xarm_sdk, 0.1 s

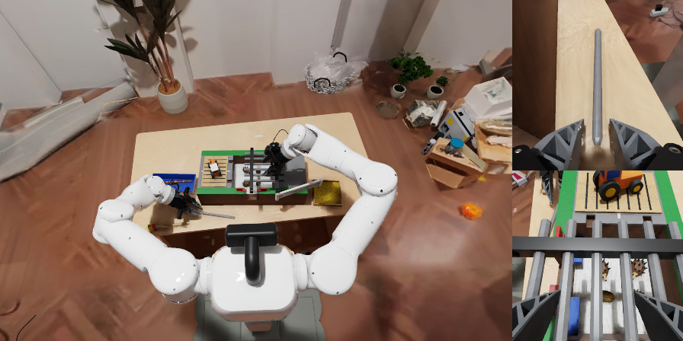R 477 -54 204, 2 59 -81, 100 -4 0, 64. L 376 245 29, -12 -68 -72, -98 18 0, 20. Camera -173 -20 1273, 52 0 -86, -4 -100 -2
right.set_servo_cartesian([476.9, -53.6, 204.4, -179.9, -36.2, 87.4])
right.set_gripper_position(653)
left.set_servo_cartesian([376.1, 245.4, 29.1, -179.6, -43.9, -100.7])
left.set_gripper_position(199)

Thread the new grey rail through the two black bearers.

right.set_servo_cartesian([476.9, -53.4, 204.5, -179.9, -36.2, 87.3])
right.set_gripper_position(484)
left.set_servo_cartesian([374.4, 243.9, 22.2, -179.8, -43.8, -100.8])
left.set_gripper_position(201)
